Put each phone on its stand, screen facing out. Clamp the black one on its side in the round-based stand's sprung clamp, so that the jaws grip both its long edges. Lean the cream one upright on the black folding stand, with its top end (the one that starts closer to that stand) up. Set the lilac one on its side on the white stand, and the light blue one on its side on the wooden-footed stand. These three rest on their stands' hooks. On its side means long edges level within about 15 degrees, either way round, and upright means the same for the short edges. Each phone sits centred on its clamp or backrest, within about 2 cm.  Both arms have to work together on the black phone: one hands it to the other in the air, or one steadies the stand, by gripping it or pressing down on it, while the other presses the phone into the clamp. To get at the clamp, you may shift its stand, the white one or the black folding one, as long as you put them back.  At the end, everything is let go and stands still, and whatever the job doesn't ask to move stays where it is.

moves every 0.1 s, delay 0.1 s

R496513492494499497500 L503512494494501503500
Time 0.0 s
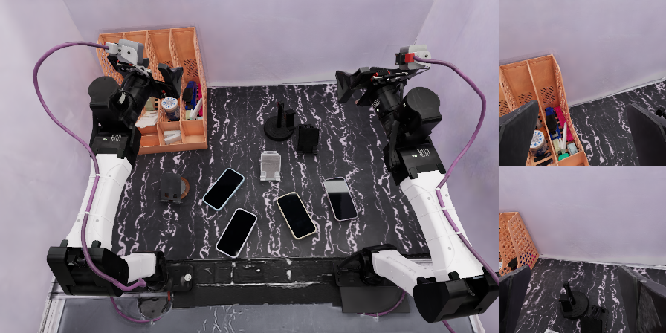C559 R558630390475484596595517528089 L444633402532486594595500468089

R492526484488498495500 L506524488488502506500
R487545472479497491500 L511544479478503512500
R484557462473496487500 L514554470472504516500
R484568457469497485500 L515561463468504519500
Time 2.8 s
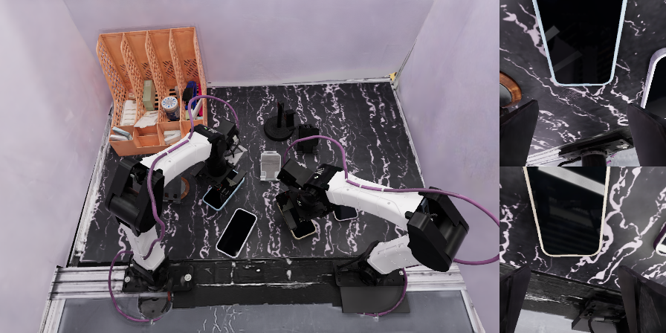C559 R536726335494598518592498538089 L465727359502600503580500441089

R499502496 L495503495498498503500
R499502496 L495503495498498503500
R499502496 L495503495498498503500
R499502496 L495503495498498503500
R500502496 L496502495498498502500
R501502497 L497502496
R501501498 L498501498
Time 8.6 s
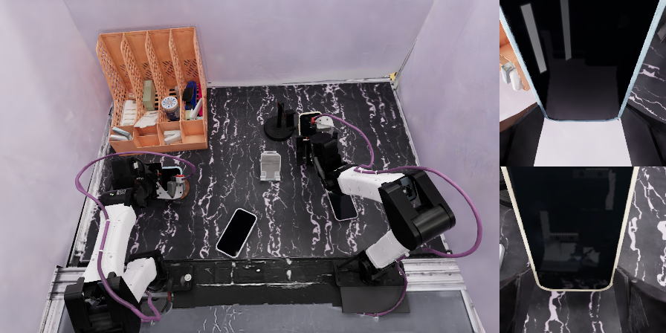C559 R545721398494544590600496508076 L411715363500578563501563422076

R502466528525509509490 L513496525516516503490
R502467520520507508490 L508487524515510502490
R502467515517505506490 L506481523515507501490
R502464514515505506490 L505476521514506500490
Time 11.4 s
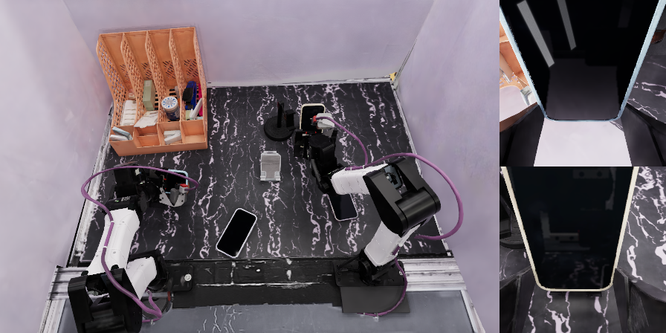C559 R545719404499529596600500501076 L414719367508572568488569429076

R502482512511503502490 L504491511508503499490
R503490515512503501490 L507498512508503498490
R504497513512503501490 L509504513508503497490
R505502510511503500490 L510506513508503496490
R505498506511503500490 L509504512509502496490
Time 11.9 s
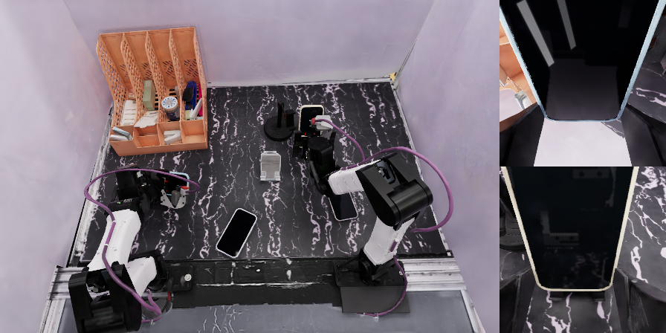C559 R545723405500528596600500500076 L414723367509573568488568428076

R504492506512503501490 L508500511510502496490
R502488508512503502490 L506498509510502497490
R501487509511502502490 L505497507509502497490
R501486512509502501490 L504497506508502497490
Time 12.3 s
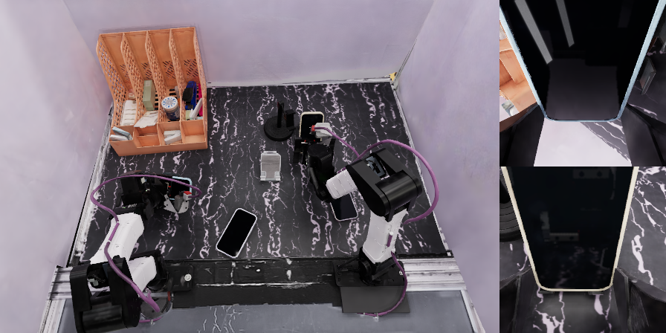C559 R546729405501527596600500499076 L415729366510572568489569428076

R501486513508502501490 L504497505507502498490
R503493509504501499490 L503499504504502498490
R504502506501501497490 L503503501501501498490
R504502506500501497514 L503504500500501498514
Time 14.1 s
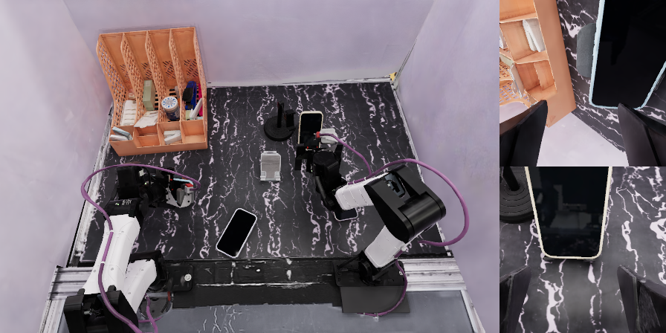C559 R548722393499528596600500502088 L427714366526570566496569428070

R528503444475496496500 L573468529484501462488
R528509440471494496500 L575465533486501462493
R531516437468493495500 L577471538487502462488
R530518435466492495500 L579475544488502462493
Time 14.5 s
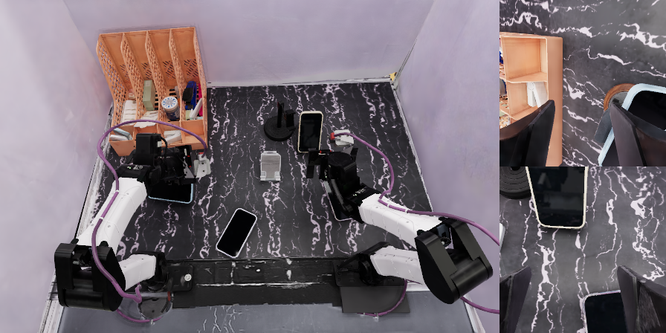C559 R555714379495540591600500505088 L448708376550569552514553416056

R527513436467492496500 L577480550491502463489
R524505437469491496500 L577483554492502464493
R521506441472490496500 L575486558495503466494
R519510443474490496500 L573487560496503467500
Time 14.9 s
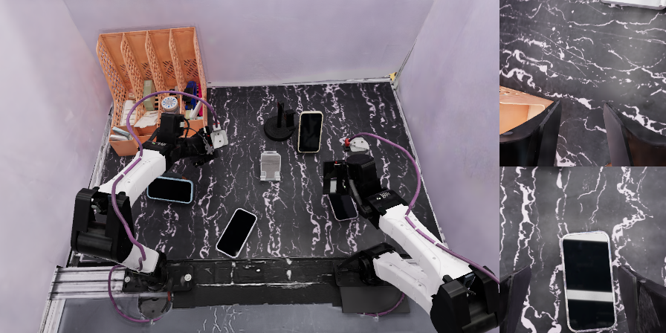C559 R564715363493563578600501509088 L469711390569558543528533410043

R514515454479491497500 L572488562497503467500
R509517465484492498500 L572487562498504468500
R504516479490493499500 L572486561498504468500
R501517488495494499500 L571485560498505468500
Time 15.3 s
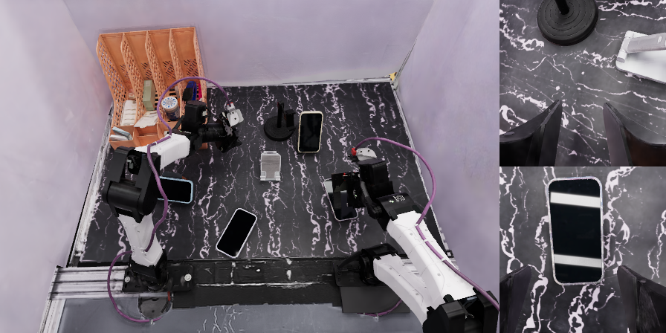C559 R569719351491576564599501513088 L489718408582542538535516408043

R500519492497495499500 L565488554499505470500
R501519495498496499500 L559492548499504472500
R500509500501497499500 L541496530500504479500
R500502504503497500500 L526498516502503485500
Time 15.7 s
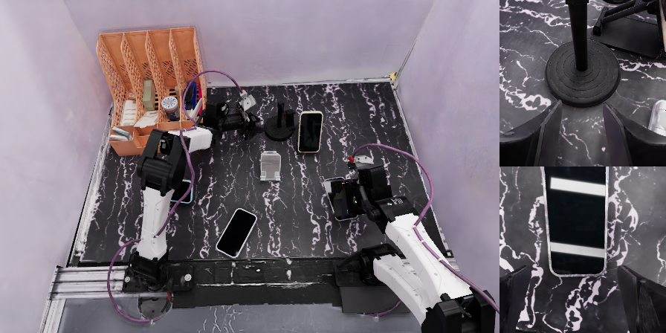C559 R569725348490580559599501515088 L507725425590523536537501407043

R500498505503498500500 L513496506504503491500
R500498505503498499500 L509494504506503493500
R500498504502498499500 L507491504507503495500
R500498503 L506490503506503496500
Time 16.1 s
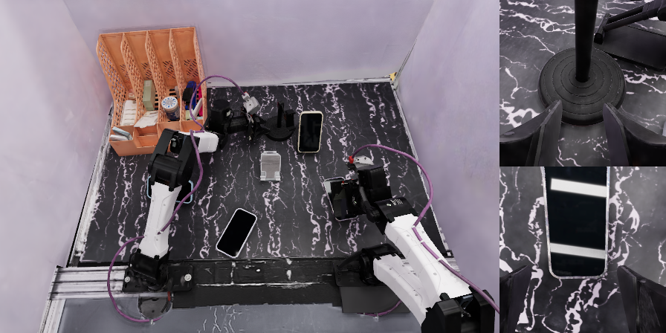C559 R569726348490579560599501515088 L511730427592517535536497407043

R501499503 L506487503505503497500
R501499503 L506485502505503497500
R501499503 L506486502504502497500
R500499503 L505486503504502497500
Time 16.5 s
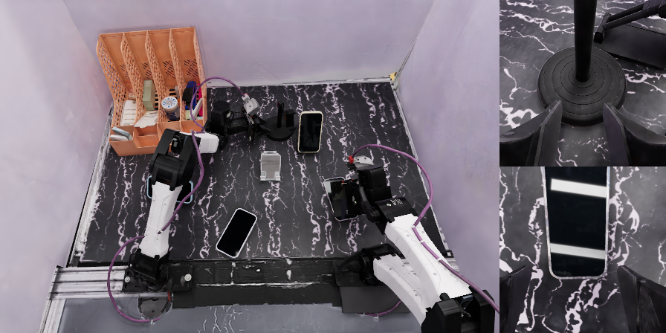C559 R569726348490579560599501515088 L511730427592516535536498407043

R500499503 L505486503504502497500
R500499503 L504487503504502497500
R501499502 L505487502504502498500
R501499502 L505487502504502498500
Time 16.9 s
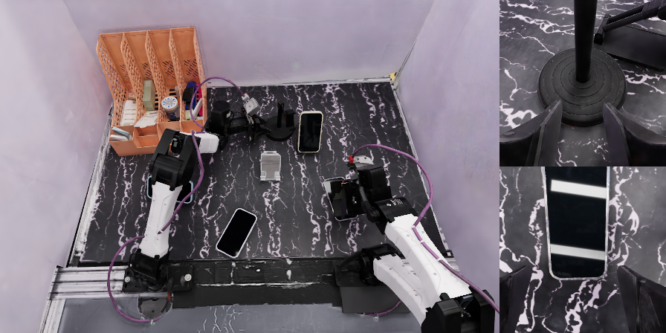C559 R569726348490579560599501515088 L511730427592516535536498407043

L505487502504502498500
L504487503504502498500
L504488503504502498500
L504488503504502498500
L505487502504502498500
L505487502504502498500
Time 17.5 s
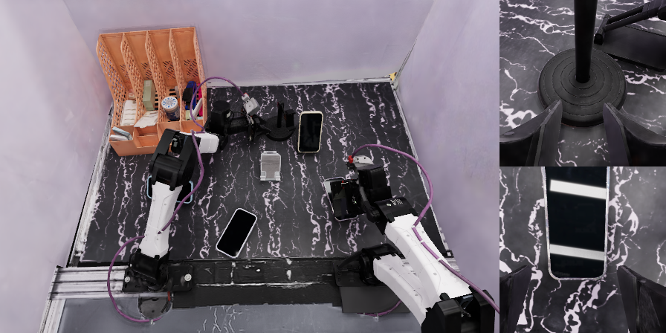C559 R569725348490579560599500516088 L511730427592516535536498407043

L505488502504502498500
L504488503504502498500
L504488503504502498500
L504487503504502498500
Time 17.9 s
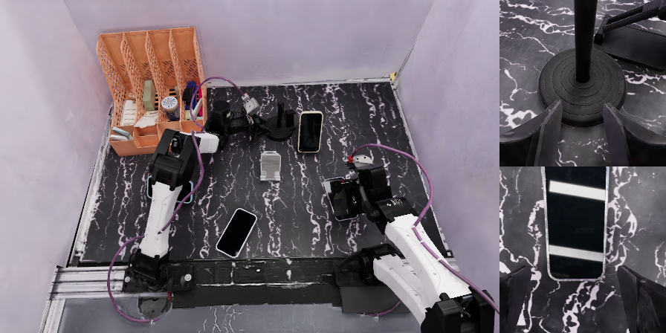C559 R569725349490579561599500517088 L511730427592516535536498407043

L505487502504502498500
L505487502504502498500
L505488502504502498500
L504487503504502498500
L504487503504502498500
R500513500 L512488505504502497500
R501524500500501500500 L520488508505502497500
R501525499 L519488508504502497500
R501523500 L521489508504502498500
R501517505502502500500 L519489508503501498500
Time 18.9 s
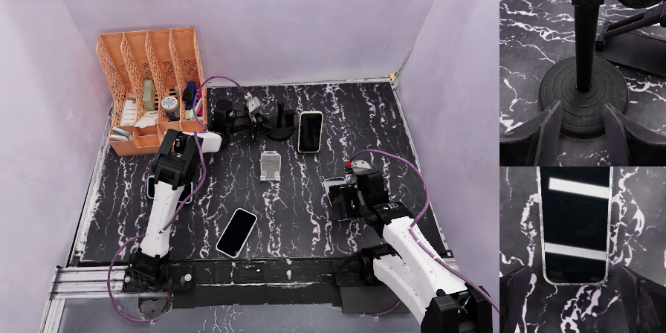C559 R569732348490580560599500517088 L514730428593514534534499406043

R501518505502502500500 L518489510503500498500
R501514504 L514492509
R500509504 L513494508
R501505504502502500500 L512495508
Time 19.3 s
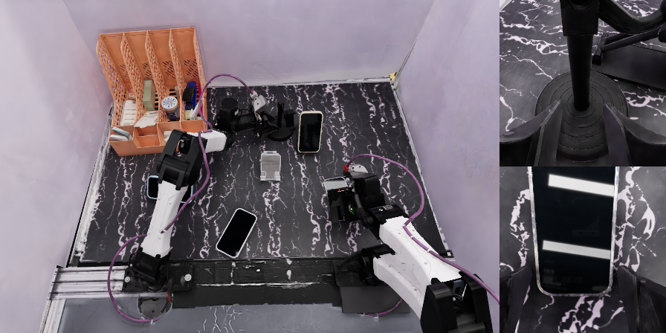C559 R569737348490580559598500517088 L519729429594512532533500405043

R501505503 L512494508
R501506501 L512493508
R501509500 L509493507
R501510500 L506493506
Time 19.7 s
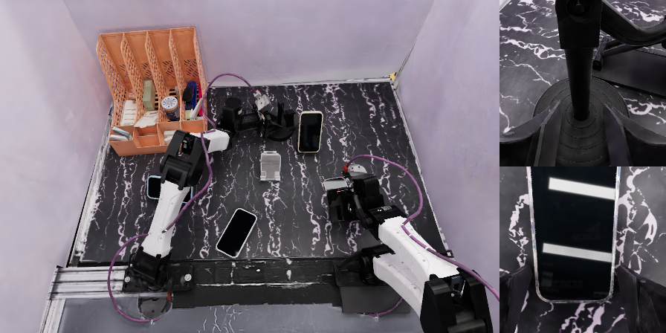C559 R569739349489579560598500517088 L522729430594513532532500405043

R502509500 L504493505
R503509497 L503493505
R503509495 L503493505
R503508493498502499500 L503493505
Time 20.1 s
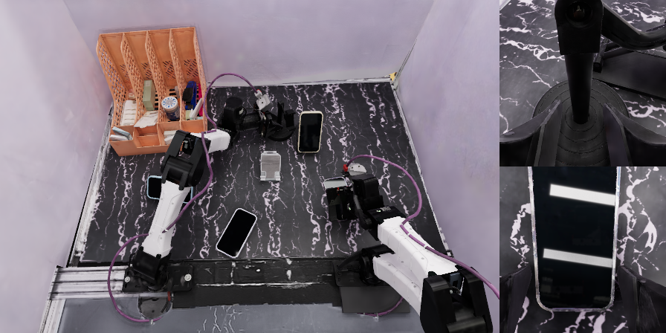C559 R569739351489577563598500517088 L522729430594513532532500405043

R503508493497502499500 L503492505
R503508492497502499500 L503493504
R503510491496502499500 L502495502
R503509491496502499500 L502497501
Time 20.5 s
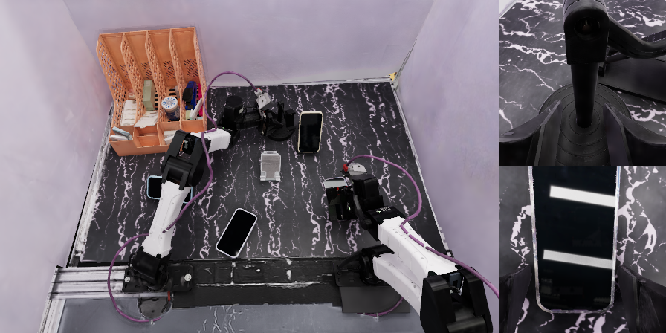C559 R569739351489577563598500517088 L522728431594512533533500406043

R503510491496502499500 L502498501
R503510491496502499500 L502498501
R503510491496502499500 L502497501
R503510491496502499500 L502497501
R503510490496502499500 L502497501
R504510490496502499500 L502497501
R504510490495502499500 L502497501
R504510490495502499500 L501497501
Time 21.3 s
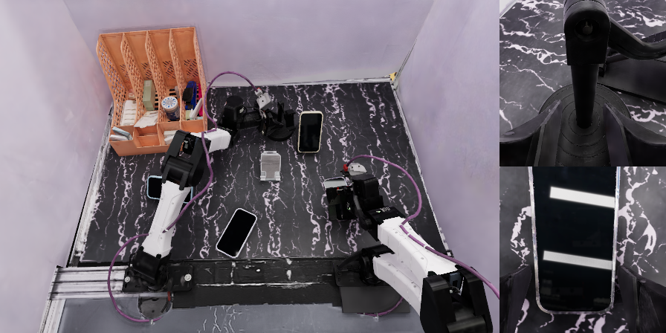C559 R569739351489576564599500517088 L523728431594512533533500406043

R503510490495502499500
R503510490496502499500
R504510490496502499500
R504510490495502499500
R504510490495502499460 L500500500500500500460
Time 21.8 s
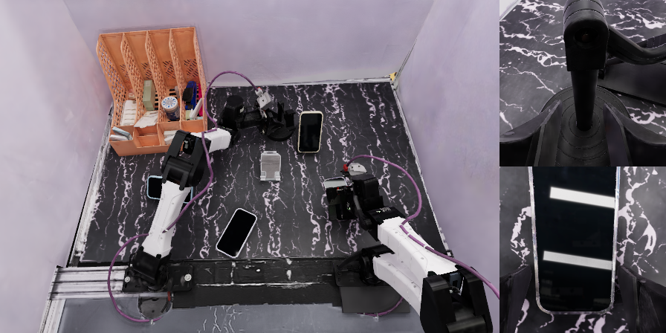C559 R569739351489576564599500517088 L523727431594512533533501406043

R503510490495502499460 L500500500500500499460
R503510490495502499460 L500500500500500499473
R503510490495502499460 L499500501501500500485
R503510490495502499460 L499500501501500500485
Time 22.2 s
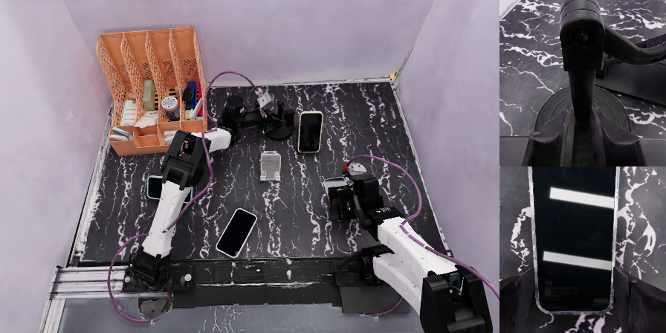C559 R569739351489576564599500517076 L523727431594512533533500406016

R503509490495502499460 L499500501501500500485
R503493490496502499490 L499500498501505500490
R503477490496502499490 L499500496501510500490
R500454494498499496490 L499500493501515500490
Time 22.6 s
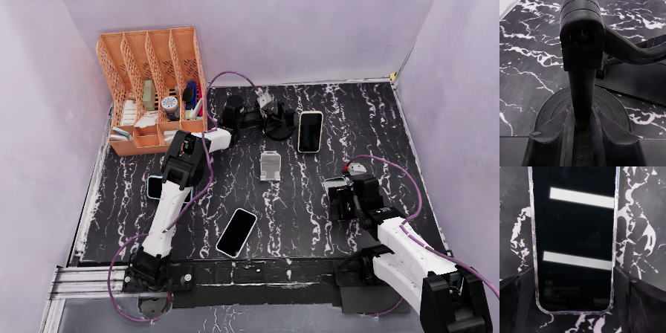C559 R569738351489577563599500517076 L523727432594512532533500405016

R496431503503497494490 L498500490501519500490
R487429519514491488490 L496500487502522500490
R480440526521485482490 L495500486502523501490
R478457529525483477490 L494500485502523501490
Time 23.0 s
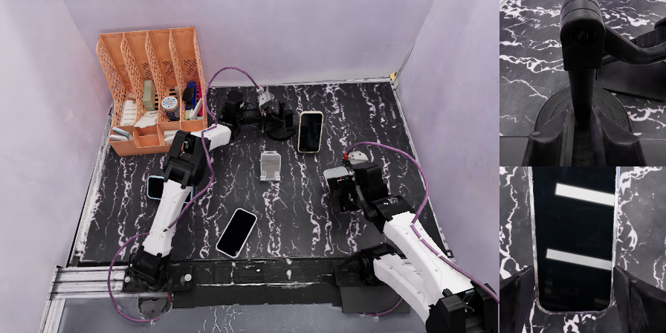C559 R565722353488574566597495524076 L524727431597511519520500402016

R481460535528483475490 L493500485502522501490
R480451546534484476490 L493500487501517500490
R478445551538483478490 L493500488501512500490
R475441552540482479490 L493500490501508499490
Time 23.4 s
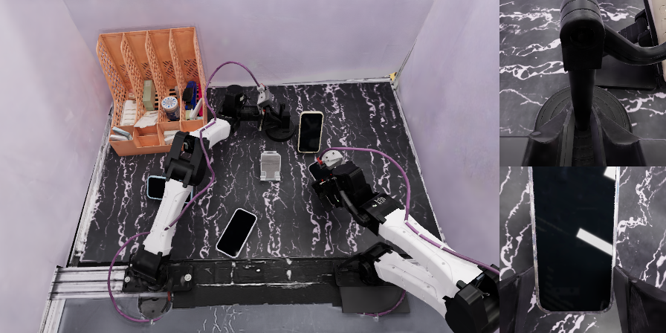C559 R558716358486565575584468543076 L524727429599512505505501400016

R473439551541481479490 L494500491501506499490
R472441549540480479490 L493508491498505500490
R470441547540479479490 L492516490496504501490
R469438545540478480490 L491526488493504503490
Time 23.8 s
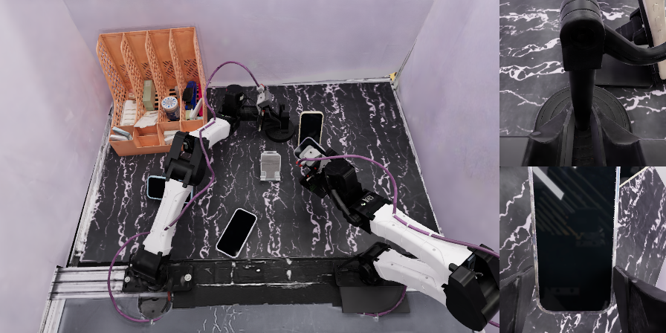C559 R550707371479545587563438547076 L524727429599512503503501400016

R465435543540476481490 L490535486490504504490
R463433542541475482490 L489544484487503505490
R463431540541475482490 L488553482484502506490
R462428539542474483490 L487559481483502507490
